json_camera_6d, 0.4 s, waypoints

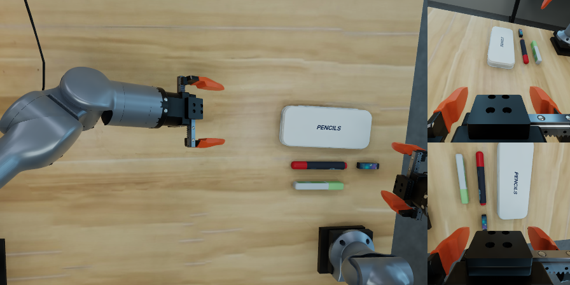R 337 53 630, -10 -29 95, 7 -96 -29, 90. L 10 -51 605, 78 3 62, 1 100 -5, 90. Camera 734, 11 12 -99
{"right": {"position": [0.337, 0.053, 0.630], "rotation": [-0.992, -0.035, -0.119, 0.068, -0.956, -0.286], "gripper": 0.090}, "left": {"position": [0.010, -0.051, 0.605], "rotation": [0.623, -0.044, -0.781, 0.005, 0.999, -0.052], "gripper": 0.090}}

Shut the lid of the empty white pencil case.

{"done": true}
